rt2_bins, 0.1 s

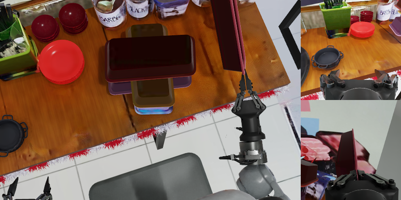R 380 -345 260, 96 -20 20, -26 -90 35, 6. L 296 319 129, 78 -24 -58, -29 -96 0, 89. Camera 134 9 1248, 24 -8 -97, -31 -95 0

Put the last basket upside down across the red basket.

0 131 136 137 160 120 143 255 128 128 128 128 128 128 0
